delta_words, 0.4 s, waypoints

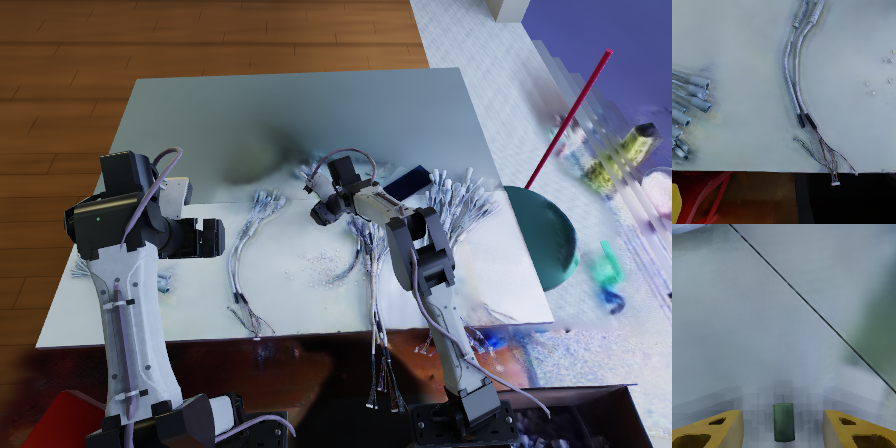R -47 894 661, -48 79 38, 63 0 78, 34. L -270 591 371, -3 89 46, 100 1 5, 94. Camera 908, -1 82 57, 100 1 0

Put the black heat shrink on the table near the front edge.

R left 1 down 3 near 1 tipaway 1 close 1 L right 0
